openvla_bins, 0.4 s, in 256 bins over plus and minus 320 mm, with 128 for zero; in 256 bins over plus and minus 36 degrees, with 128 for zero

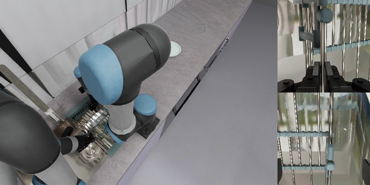R -225 84 930, 17 66 74, 63 -64 43, 85. L -268 271 860, 32 17 93, 54 -84 -4, 5. Camera 1077, 0 -56 -83

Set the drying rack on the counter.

128 128 128 128 128 128 255 127 129 127 128 128 128 0
